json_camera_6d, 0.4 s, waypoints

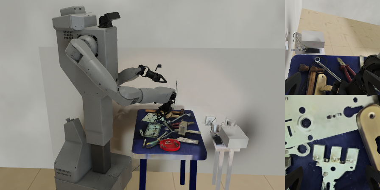R 148 165 2035, -29 80 53, 62 -27 74, 89. L 172 -105 2051, 88 44 -16, -21 5 -98, 89. Camera 882, 0 -94 -34
{"right": {"position": [0.148, 0.165, 2.035], "rotation": [-0.733, -0.542, 0.411, 0.616, -0.272, 0.739], "gripper": 0.089}, "left": {"position": [0.172, -0.105, 2.051], "rotation": [0.422, -0.896, -0.135, -0.205, 0.051, -0.977], "gripper": 0.089}}

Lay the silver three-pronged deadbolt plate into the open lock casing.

{"right": {"position": [0.143, 0.177, 2.046], "rotation": [-0.734, -0.541, 0.411, 0.616, -0.274, 0.739], "gripper": 0.069}, "left": {"position": [0.172, -0.105, 2.050], "rotation": [0.431, -0.891, -0.142, -0.206, 0.056, -0.977], "gripper": 0.089}}
